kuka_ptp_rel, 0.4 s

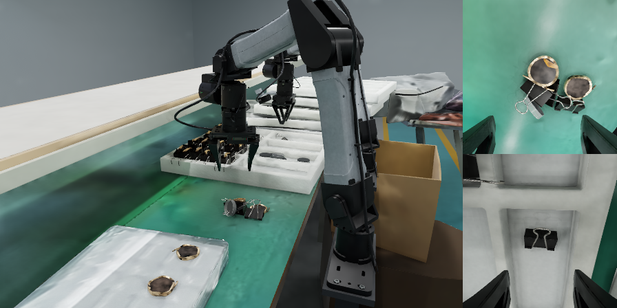R joints -36 110 90 -71 -1 -35, 291 -434 111, 0 3 -100, -1 -100 -3, 51. L joints -28 103 81 -69 0 44, 290 77 109, -1 2 -100, -95 -31 0, 69. Camera 1 836 411, 34 -88 -32, -93 -36 -1

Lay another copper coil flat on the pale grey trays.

R: PTP_REL {A1 0.11, A2 -0.12, A3 -0.08, A4 0.02, A5 0.05, A6 0.07}
R: GRIP(50.1)
L: PTP_REL {A1 0.06, A2 -0.07, A3 0.09, A4 -0.13, A5 0.08, A6 0.17}
L: GRIP(69.3)
